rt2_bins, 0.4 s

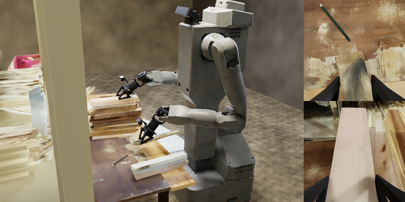R 494 -242 284, 84 -2 -55, -3 -100 0, 62. L 431 51 89, 64 -2 -77, -4 -100 0, 43. Camera 946 1710 979, -31 -89 -34, -94 33 0

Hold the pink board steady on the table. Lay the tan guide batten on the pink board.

0 127 129 128 128 128 128 197 129 129 128 128 128 127 255
